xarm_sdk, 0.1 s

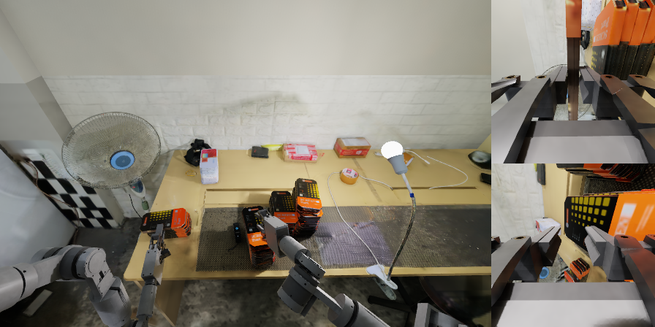R 570 -54 230, 75 27 -60, -59 -15 -80, 33. L 597 354 125, 99 13 -1, 0 -3 -100, 15. Base. Camera 103 0 920, 76 0 -65, 0 -100 0
right.set_servo_cartesian([570.1, -54.3, 230.4, -127.1, 2.7, -72.1])
right.set_gripper_position(376)
left.set_servo_cartesian([597.3, 354.1, 125.5, -90.4, -1.5, -82.5])
left.set_gripper_position(167)
base.move(0.0, 0.0, 0.0)

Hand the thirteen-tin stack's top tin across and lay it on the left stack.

right.set_servo_cartesian([570.8, -53.4, 227.5, -127.1, 2.7, -72.1])
right.set_gripper_position(390)
left.set_servo_cartesian([597.2, 355.1, 114.8, -90.0, -1.6, -82.1])
left.set_gripper_position(0)
